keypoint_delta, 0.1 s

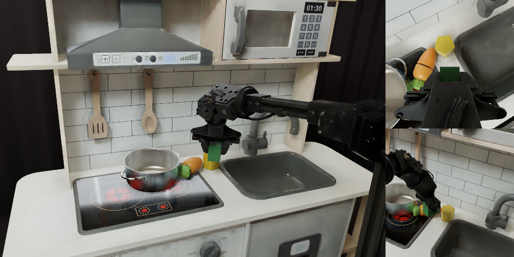R 61 296 644, 8 85 53, 99 -1 -13, 26. Camera 384, 2 37 93, 100 -4 0

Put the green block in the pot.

R455491503510501496483501502
